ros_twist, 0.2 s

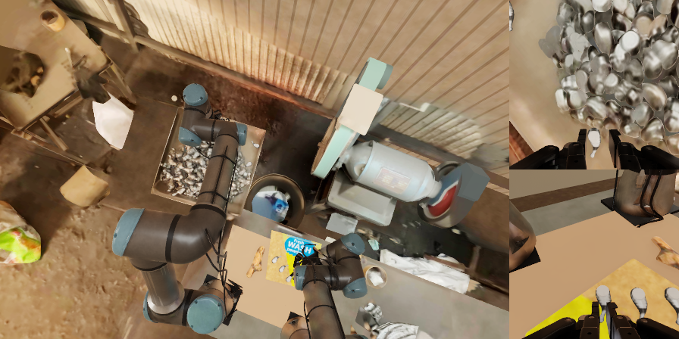R 209 -76 25, -60 35 -72, 50 87 0, 11. L 628 479 57, -1 0 -100, -85 53 0, 28. Camera 301 143 1234, 20 7 -98, 38 -92 1

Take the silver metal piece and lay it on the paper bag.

right_twist: {linear: {x: 0.000, y: 0.000, z: 0.000}, angular: {x: 0.00, y: 0.00, z: 0.00}}
right_gripper: {position: 0.000}
left_twist: {linear: {x: 0.007, y: 0.010, z: -0.025}, angular: {x: 0.00, y: 0.00, z: 0.00}}
left_gripper: {position: 0.028}
